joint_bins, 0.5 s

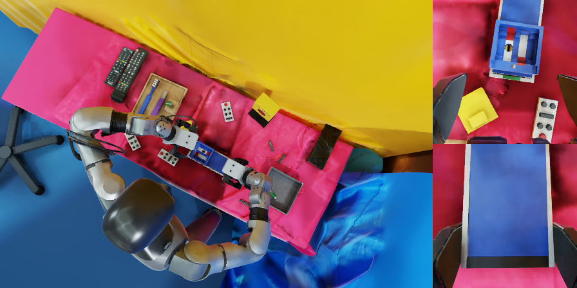R joints -56 -45 56 21 16 0 62, 263 -73 20, -10 60 -79, 99 17 0, 66. L joints -89 80 -83 -29 -72 41 -19, 239 82 110, 15 -52 -84, -96 -29 1, 81. Camera 184 -74 1131, 11 8 -99, 62 -78 0

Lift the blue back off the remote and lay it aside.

128 128 128 128 128 128 128 80 124 113 123 132 130 133 129 254
